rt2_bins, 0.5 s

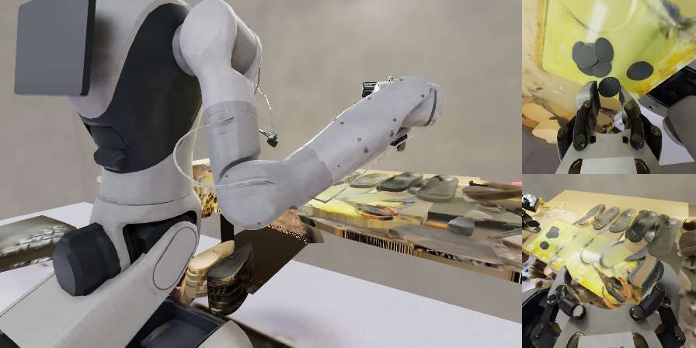R 352 -444 193, 88 37 -30, 37 -93 -5, 126. L 459 19 73, 19 -8 -98, -86 -50 -13, 33. Camera -410 -588 235, 83 54 -17, 54 -84 -1

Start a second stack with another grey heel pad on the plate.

0 128 128 128 128 128 128 0 123 121 134 128 133 140 216
